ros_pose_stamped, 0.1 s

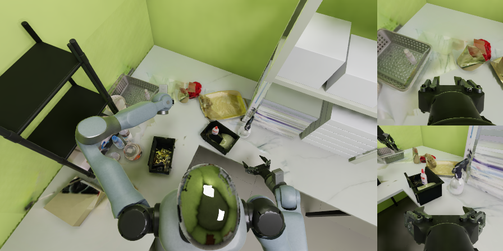R 293 -326 113, 77 23 -60, 28 -96 -2, 103. L 671 136 130, 53 -2 -85, -4 -100 0, 40. Camera -11 46 1205, 43 -3 -90, -5 -100 1
right_pose: {position: {x: 0.2927, y: -0.3255, z: 0.1132}, orientation: {x: -0.886, y: -0.121, z: -0.441, w: 0.071}}
right_gripper: {position: 0.1032}
left_pose: {position: {x: 0.6713, y: 0.1360, z: 0.1302}, orientation: {x: 0.961, y: -0.017, z: 0.277, w: 0.005}}
left_gripper: {position: 0.0402}

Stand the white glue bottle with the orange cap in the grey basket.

left_pose: {position: {x: 0.6586, y: 0.1154, z: 0.1302}, orientation: {x: 0.960, y: -0.045, z: 0.278, w: 0.013}}
left_gripper: {position: 0.0413}
